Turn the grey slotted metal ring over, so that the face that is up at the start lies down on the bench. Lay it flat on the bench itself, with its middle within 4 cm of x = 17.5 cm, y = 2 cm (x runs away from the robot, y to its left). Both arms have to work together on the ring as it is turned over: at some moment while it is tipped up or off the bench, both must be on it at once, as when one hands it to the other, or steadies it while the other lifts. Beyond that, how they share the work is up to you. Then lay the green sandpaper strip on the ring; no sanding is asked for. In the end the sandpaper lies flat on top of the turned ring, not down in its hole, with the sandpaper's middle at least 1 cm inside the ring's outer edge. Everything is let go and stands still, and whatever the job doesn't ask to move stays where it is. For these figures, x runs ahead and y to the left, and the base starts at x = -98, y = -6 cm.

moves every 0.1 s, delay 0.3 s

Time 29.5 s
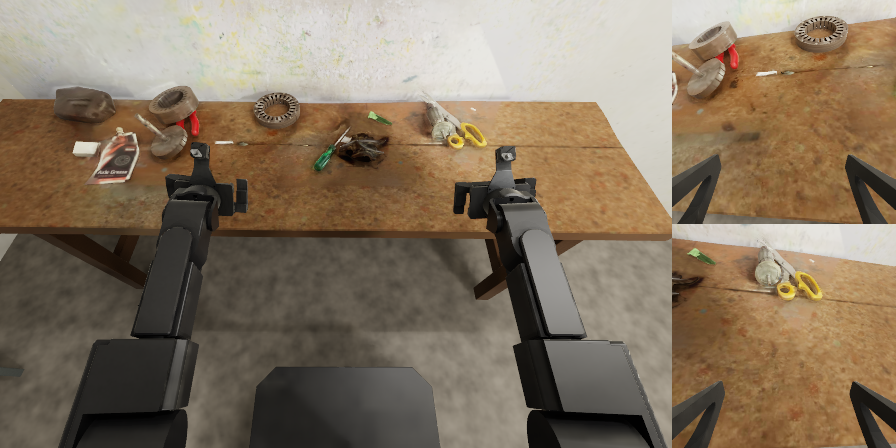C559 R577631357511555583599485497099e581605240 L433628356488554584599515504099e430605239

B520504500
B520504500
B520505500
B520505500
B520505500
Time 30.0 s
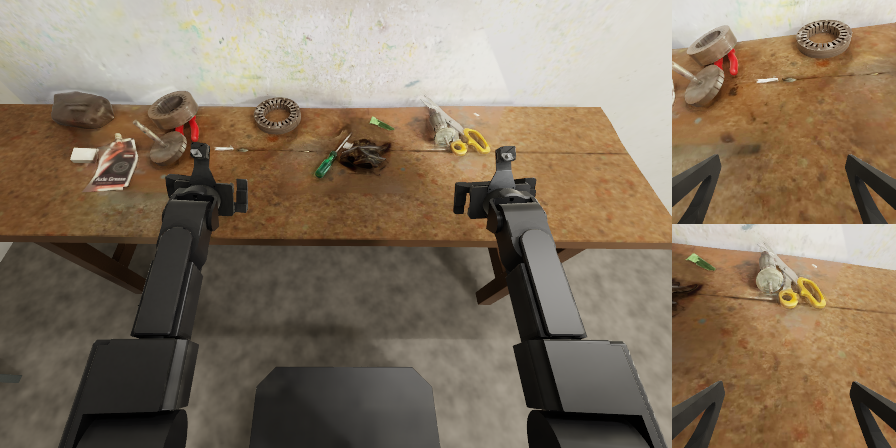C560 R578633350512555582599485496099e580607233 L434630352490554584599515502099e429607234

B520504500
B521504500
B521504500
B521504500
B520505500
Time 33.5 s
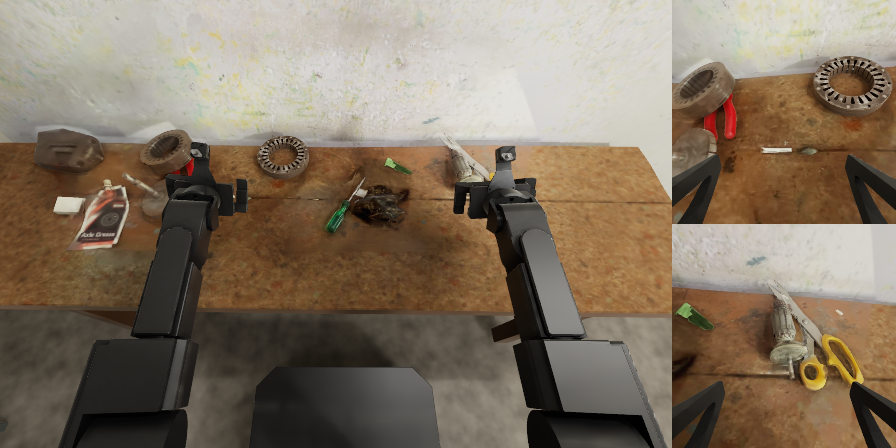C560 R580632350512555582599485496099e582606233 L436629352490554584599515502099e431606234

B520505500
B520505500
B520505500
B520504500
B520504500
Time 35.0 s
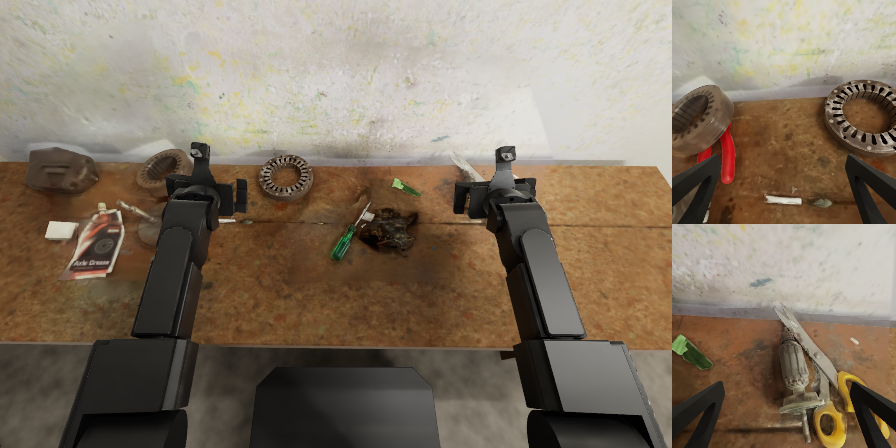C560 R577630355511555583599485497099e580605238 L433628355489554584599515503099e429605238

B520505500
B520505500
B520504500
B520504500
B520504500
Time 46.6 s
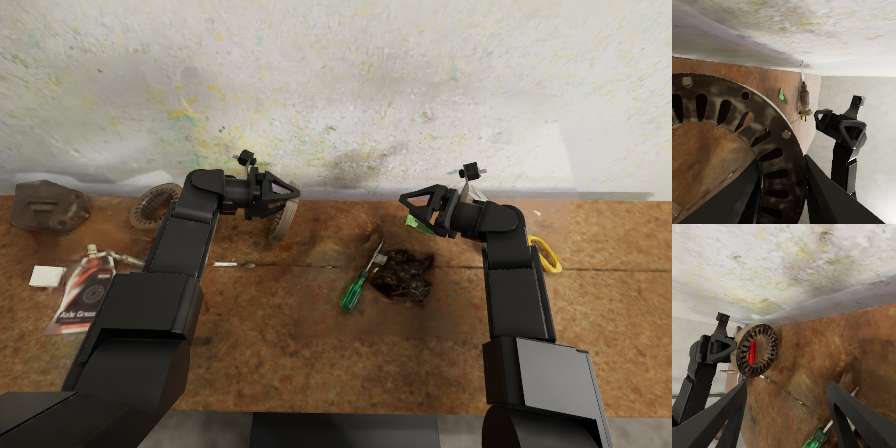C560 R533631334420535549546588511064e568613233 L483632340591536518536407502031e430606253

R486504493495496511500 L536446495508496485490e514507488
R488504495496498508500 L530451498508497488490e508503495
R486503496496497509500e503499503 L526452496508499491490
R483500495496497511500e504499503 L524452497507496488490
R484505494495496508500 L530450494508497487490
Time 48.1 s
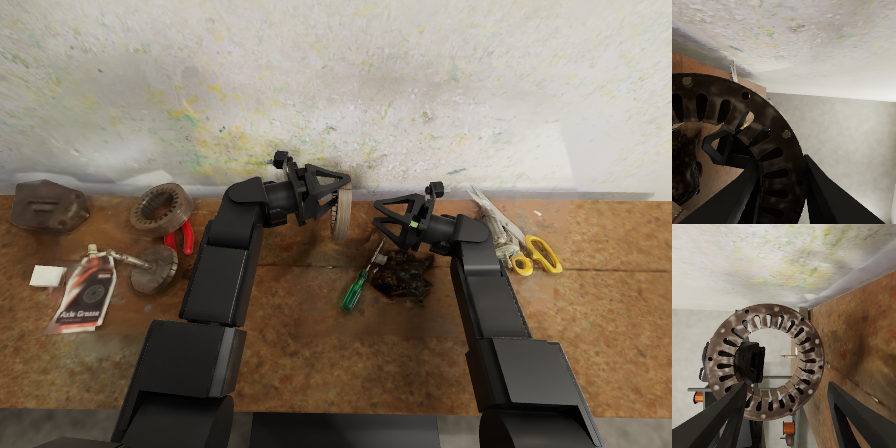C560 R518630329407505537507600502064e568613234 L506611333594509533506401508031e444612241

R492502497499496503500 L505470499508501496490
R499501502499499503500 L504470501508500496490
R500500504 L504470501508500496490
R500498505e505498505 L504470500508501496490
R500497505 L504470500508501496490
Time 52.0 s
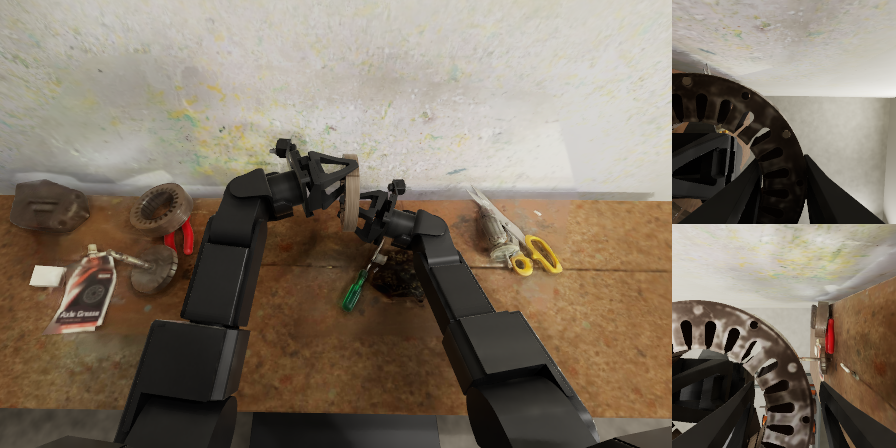C560 R501629333406494533494600500034e566612244 L508602333594501534501400502032e445612241

R500500500500500500468
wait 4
L500500500500500500540
L500500500500500500540
L499500500500499501536
R498493500 L498504499500499501516
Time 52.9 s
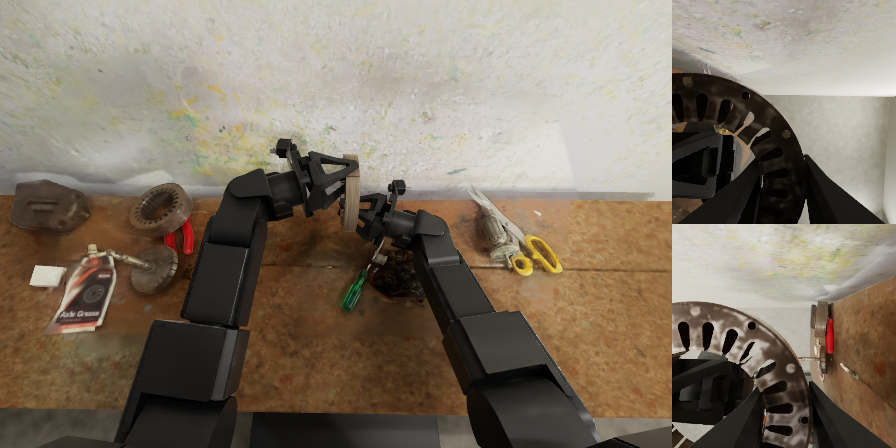C560 R501630333406494533494600499033e566612244 L508602333594501534500400502035e445612241

R498491501503500501490 L497507499
R498491501503500501490 L497508499
R498492501 L497509499
R498492501 L497509499
R498492501 L494509498
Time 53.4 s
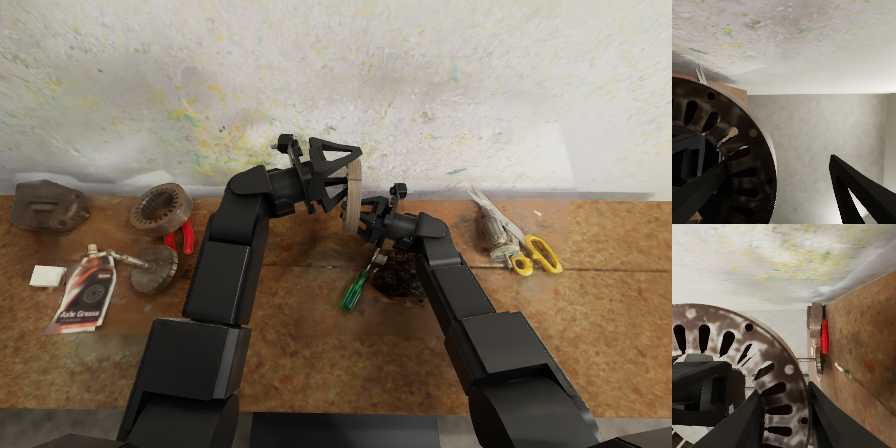C560 R502632333406496534495600497032e566612244 L509600333594499533499400499073e445612242

R498493501 L490509496
R498494501 L482507492
R498495502 L474508488
R499498502501500497490 L465509485
R501501503501499494490e510497505 L463509483497500501500
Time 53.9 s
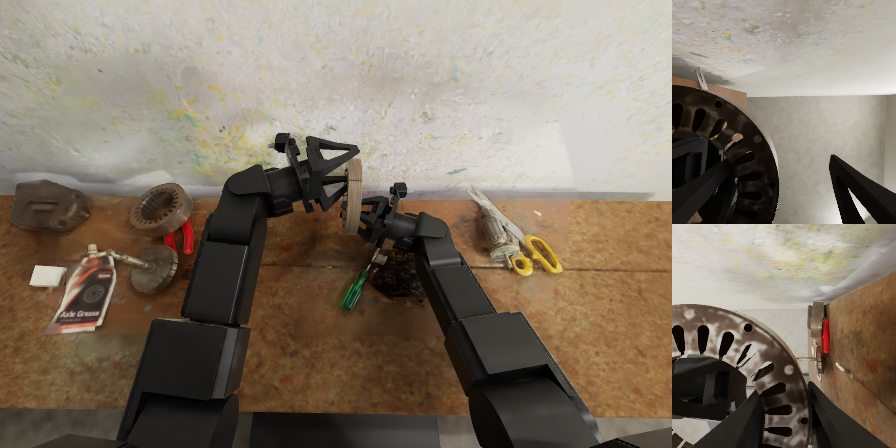C560 R502631333406496533495600498032e566612244 L508599333594499535499400498073e444612241

R502500503501499495490e511497506 L470508485
R506502505502499492490 L470508485
R507502510503500490490 L468506483
R507500510504499488490 L462508482
R505495511503499492490 L473509486
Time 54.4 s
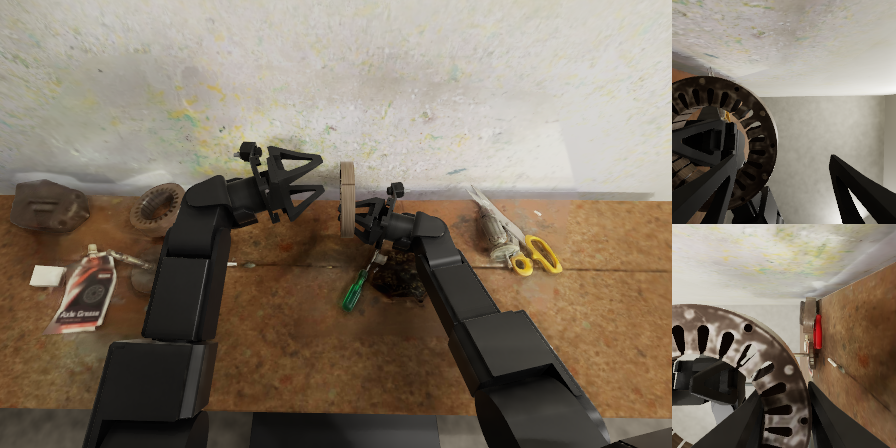C560 R501634332405504532503600498032e569611245 L492599328594498535499400499073e435612234

R505492513504499493490 L475508487e476492486
R505493516505499490490 L472505484e471490484
R508495517506499488490 L462511480497501503500
R507492515505500492490 L473509485497501502500
R507494516505499489490 L474507486
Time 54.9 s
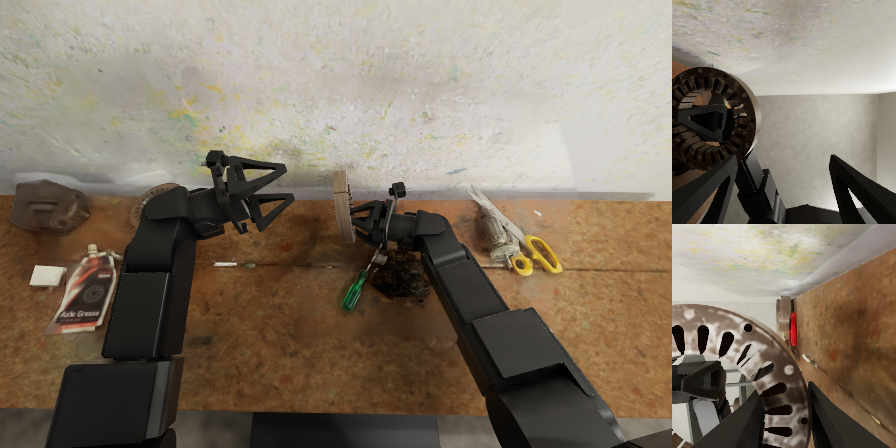C560 R503639331406521529521598500032e572611246 L478599322594498535499400498073e427610228

R508499517505498483490 L470505484
R507494516505499489490 L474508488e472486486
R508492517506499489490 L486509492497500501500e475487491
R508496518506499485490 L495510492497502502500
R510499520506498481490 L498510493496501500500
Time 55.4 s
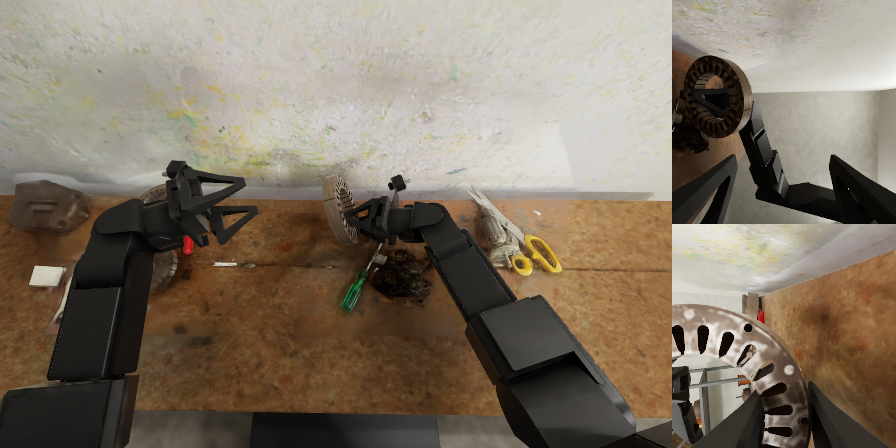C560 R505643333412540526543590504032e576609250 L464599317593498536499400498073e418606222

R510498520506499481490 L499510494496501500500
R510497521507498481490 L499508495497501500500
R509496521507498482490 L500508495497501500500e489494498
R509497521506498481490 L500508495497501500500e489493498
R510498520506498481490 L499511494496502502500
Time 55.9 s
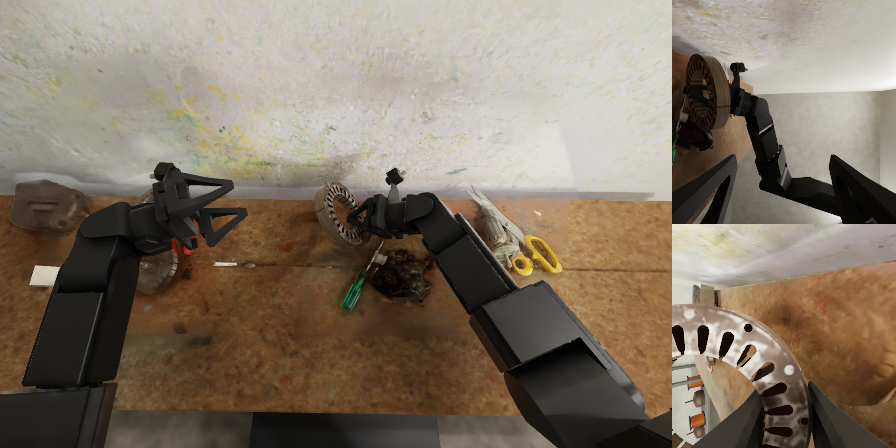C560 R509650336428565525569572510032e578607255 L463599316594499535500400497073e413603221

R510499520506498481490 L499507497
R510500521506499481490 L500504499
R510500521506499481490 L500503499
R510502521505499481490
R510506519504499480490
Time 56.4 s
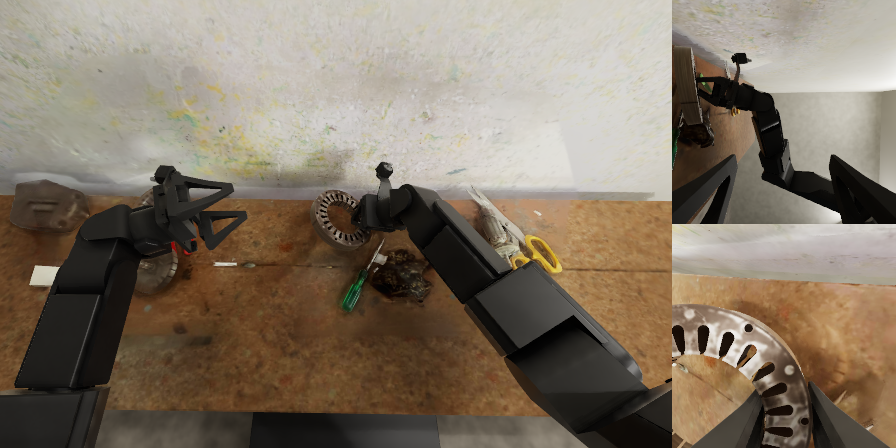C560 R513655339453585526588543518032e578604262 L463600315594500535500400499073e411602220

R509508519504499480490
R507510517503500483490
R506509517503501487490e484495515
R507507516502501490490
R507505514502502495490
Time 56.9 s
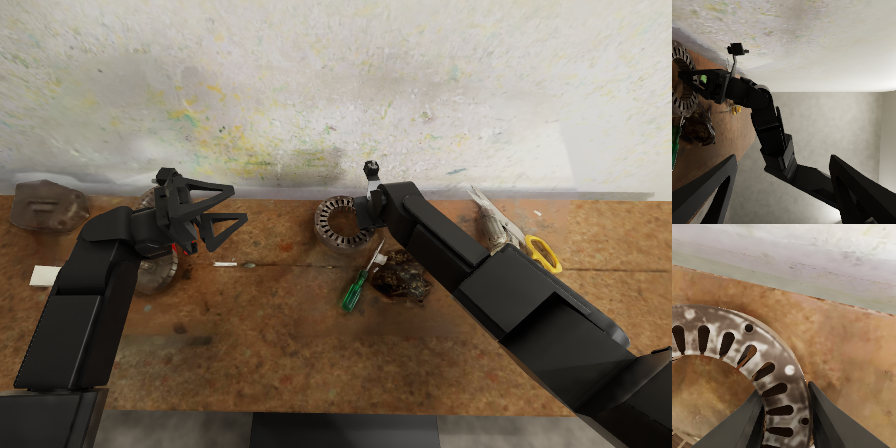C560 R517660342482594530596511525032e575601269 L463601315594500534501400500073e410602220

R507503515502503496490
R508502515502503497490
R507503515502502497490
R508506513502502497490
R509508512502503496490
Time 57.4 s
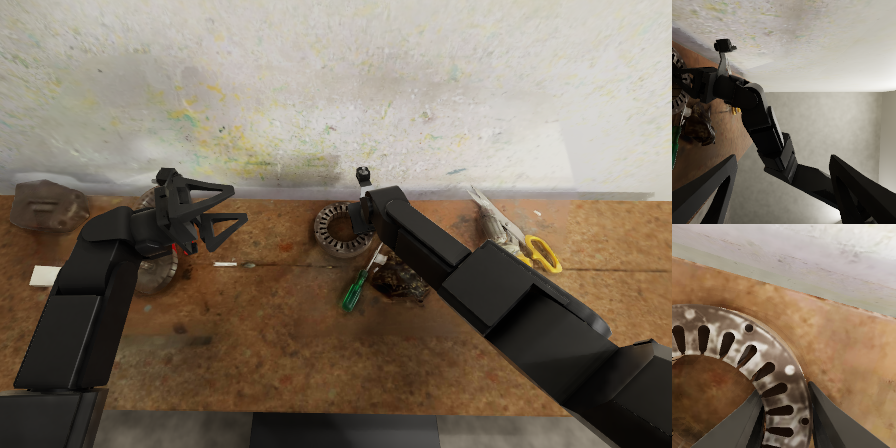C560 R517664343489595530596503526032e571600271 L463601315594500534500400500073e410602220

R510508511501503496529
R511508510500503497529
R512508508499503497527
R519514500497504496507
R522521493496505495500
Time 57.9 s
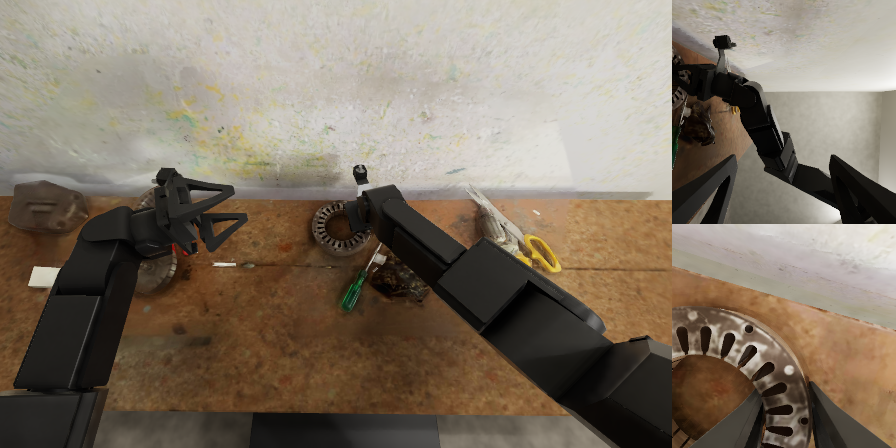C560 R515663346488593533596503528043e570600272 L463601315594500534500400500073e410602220

R523522493496505495500
R518519493496503496500
R512512495497502497500
R507506497
R505504498
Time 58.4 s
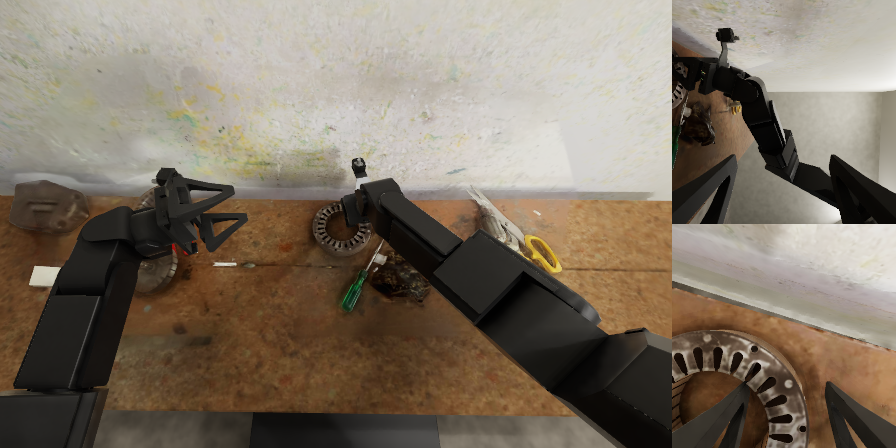C560 R516664348490594534597501526060e569599274 L463601315594500534500400500073e410602220

R504504498
R504504498
R504504498
R504503498
R504504498
R504503498
R504503498
R504503498
R504503498
R503503498
R503503498
R504500497
R504496496
R504486492
R503476490
R498470491503497502500
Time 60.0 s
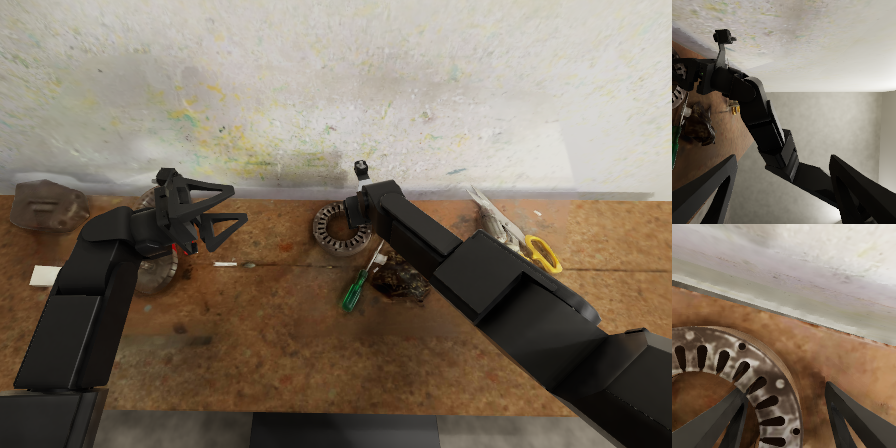C560 R517664347492594532597500525060e570599274 L463601315594500534500400500073e410602220

R495468495503496502500
R501476498501492501500
R506485498500488500500
R516493499497485498487
R521494502496483497486
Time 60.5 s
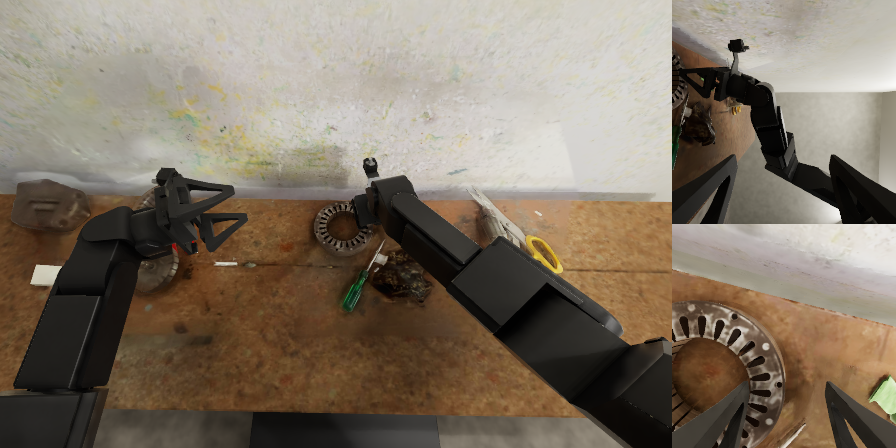C560 R522657343493595530596499526060e576599272 L463601315594500534500400500073e410602220

R523492508496482496492
R527493510496483495500
R529496508496483495500
R527497505495482495500
R526497506495484495500
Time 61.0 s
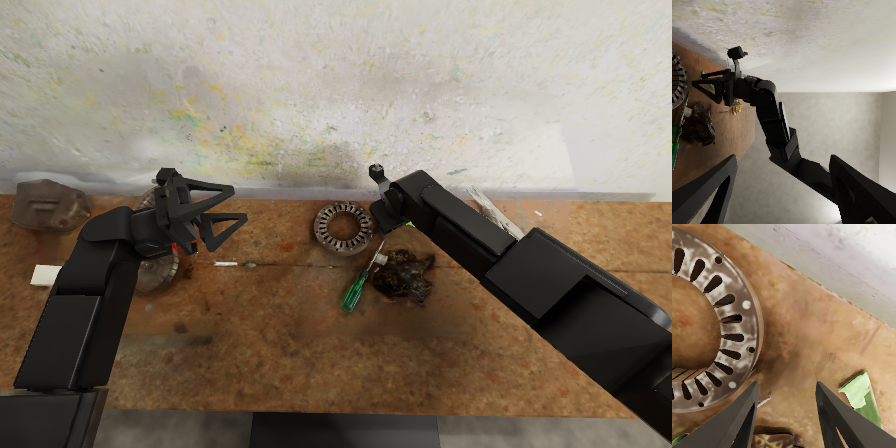C560 R531658340491598518586499550045e586594274 L463601315594500534500400500073e410602220

R521496508496487496500
R516495508498489497500
R512495506498491498500
R510495505498492498500
R507493507499493498500
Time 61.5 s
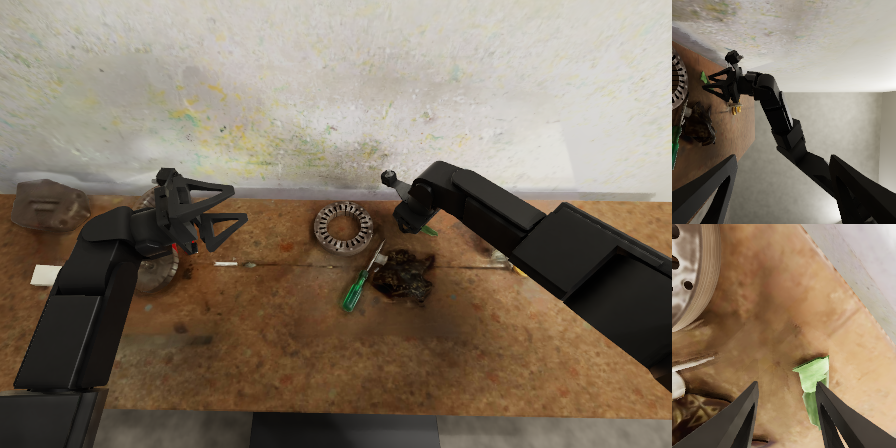C560 R545661339496600505568499573045e593586280 L463601315594500534500400500073e410602220

R505492508500494499500
R504492507500495499500
R502493507501496500500
R502493507501496500500
R503492507500495499500
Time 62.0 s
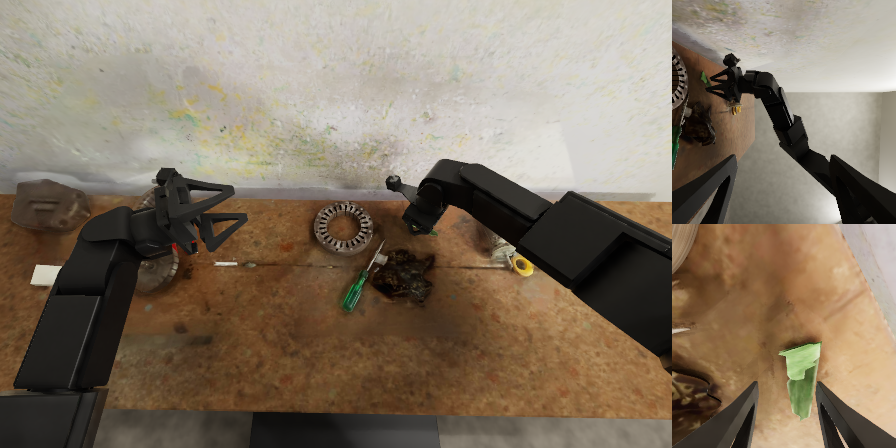C560 R549662339499600500561501579045e595583282 L463601315594500534500400500073e410602220

R502492508501496500500
R500491509
R498491507
R496491506
R495491506
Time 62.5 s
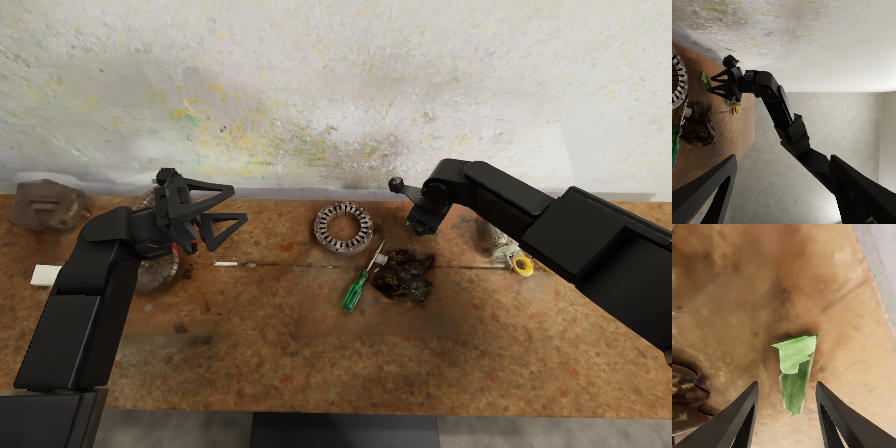C560 R552662339500600499558501582045e595582283 L463601315594500534500400500073e410602220

R495492507
R496492506
R497494504
R497497501
R497498500
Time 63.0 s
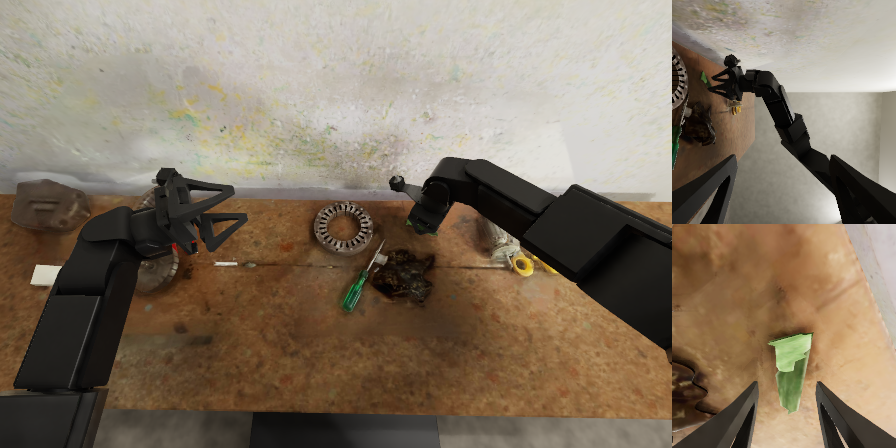C560 R552661340500600500557500582045e595581284 L463601315594500534500400500073e410602220

R497499500
R498499500
hold
hold
hold
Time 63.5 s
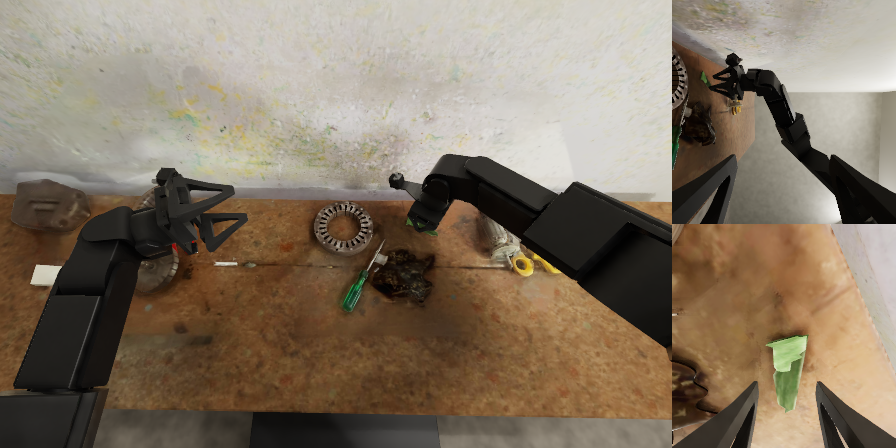C560 R551661341499600500557500582045e595581284 L463601315594500534500400500073e410602220

hold
R500502500
R500504499
R501508498499501499500
R502511497
R504513496
R503511496
R501511496
R499513496
R499513496
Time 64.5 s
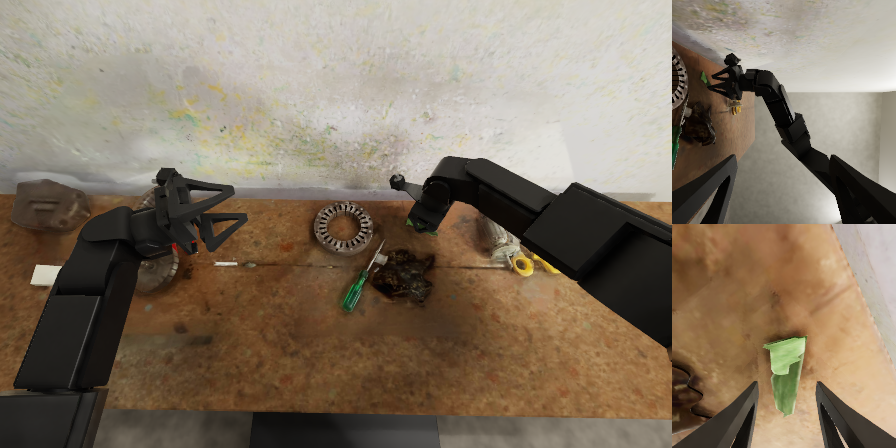C560 R552662341499600500557500582045e595581284 L463601315594500534500400500073e410602220

R500511495
R500510496
R501510496
R500510496
R501510495
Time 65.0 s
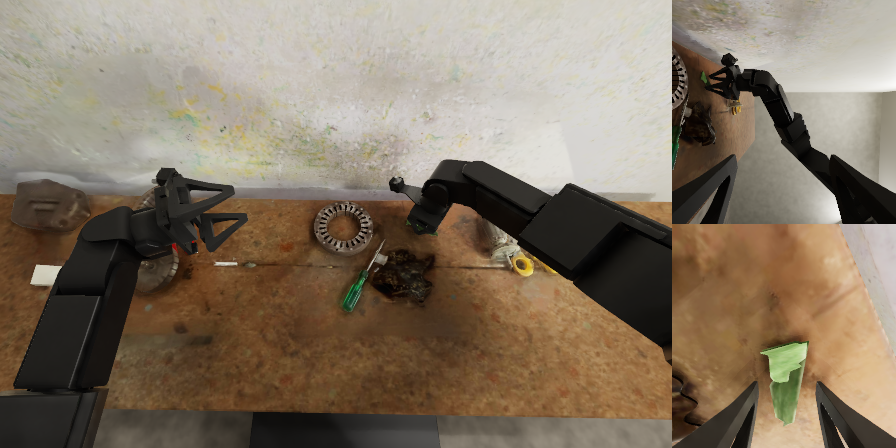C560 R552664341499600501557500582045e594581284 L463601315594500534500400500073e410602220

R501510495
R502510495
R502510495
R502510495
R502510495
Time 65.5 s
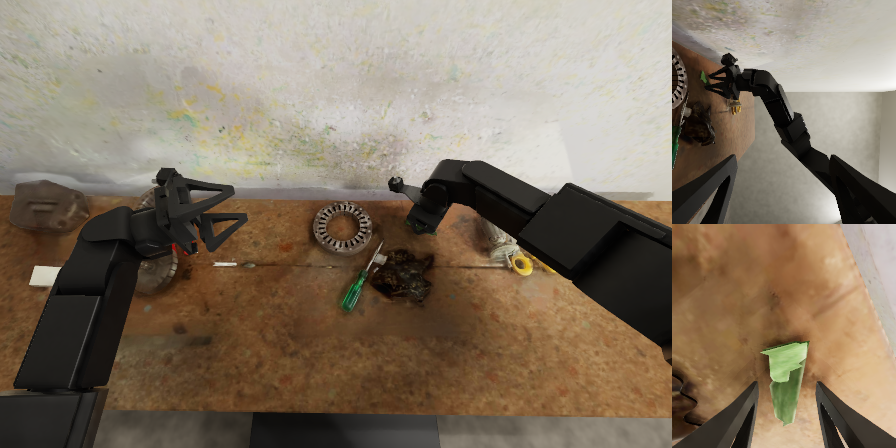C560 R551664341499600501556500583045e594581284 L463601315594500534500400500073e410602220

R502510495
R502510494
R502510495
R502510495
R502510495
R502506496
R502502497
R501502497499502499495
R500503498499501500495
R499503497499500500490
R499503498499501500490
R499503498499501500490
R500503498499501500490
R499503497499500500490
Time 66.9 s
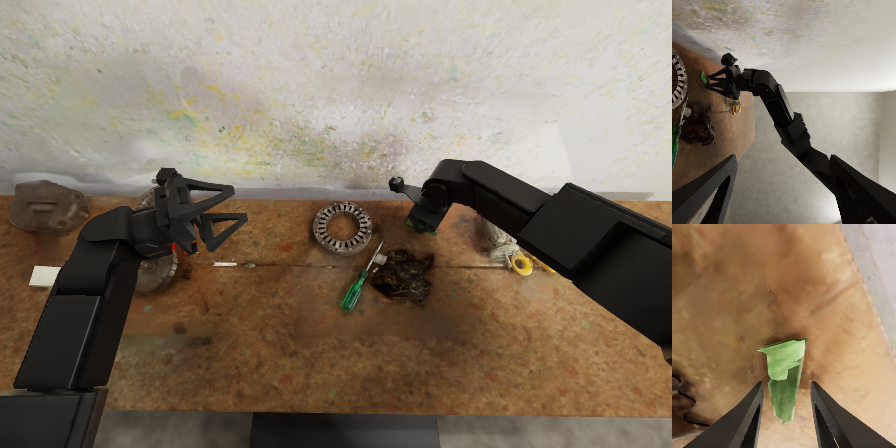C560 R552664341500600500557500582034e594581285 L463601315594500534500400500073e410602220

R499503497499500500490
R499503498500501500490
R499502499500501500495
R499502499500500500495
R500498499500500500495
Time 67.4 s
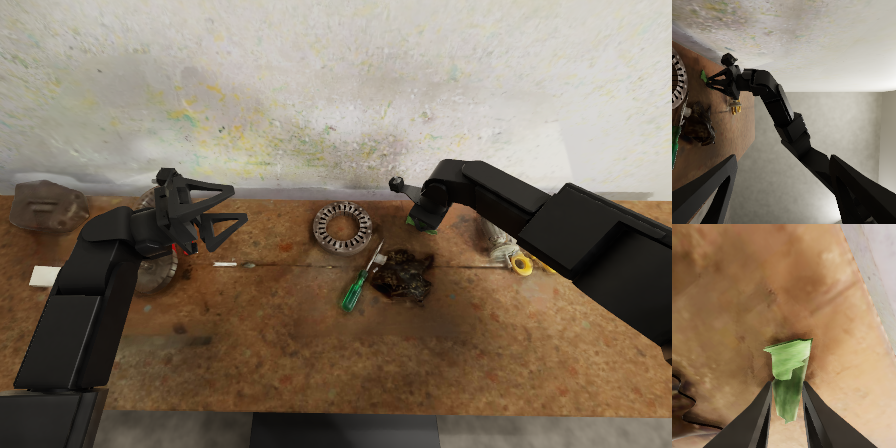C560 R552664341500600500557500582024e594581285 L463601315594500534500400500073e410602220

R500494499500500500505
R495484500
R490474502
R475474505
R468479508
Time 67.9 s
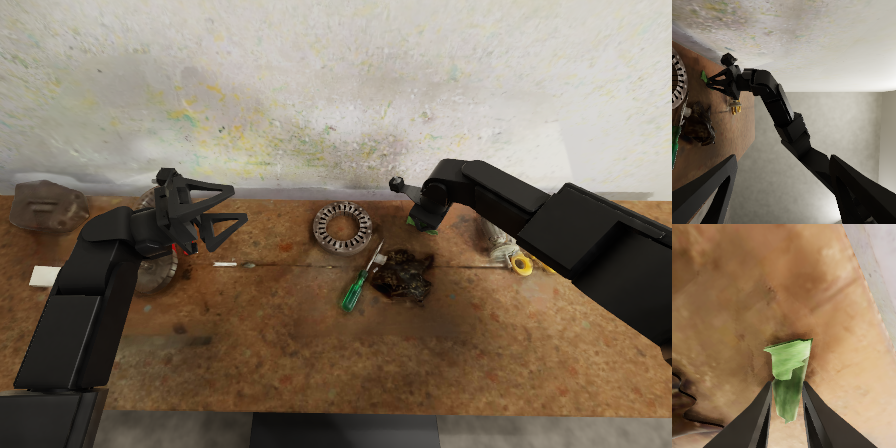C560 R552663340501600499558500582024e593581285 L463601315594500534500400500073e410602220

R468484508
R458486510502498502500
R459487514502499502500
R460490516
R475494512
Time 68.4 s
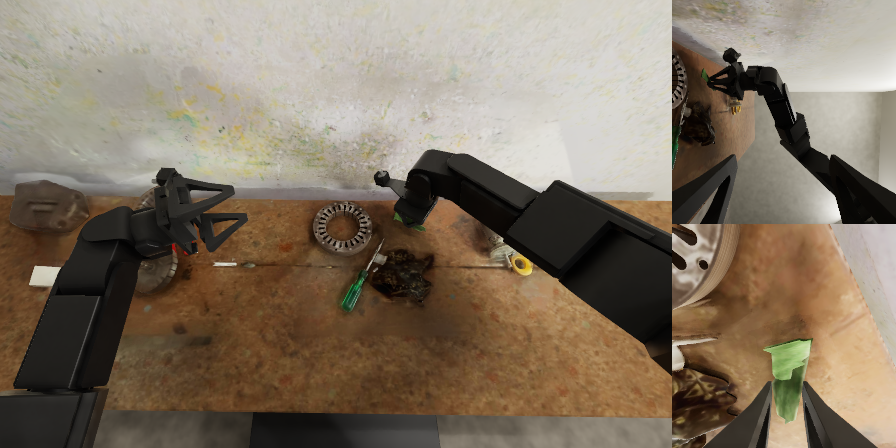C560 R539657340501600498558502581024e588583286 L463601315594500534500400500073e410602220

R479498510
R479500511e478491514
R479500512e477490515
R477496510
R487497509
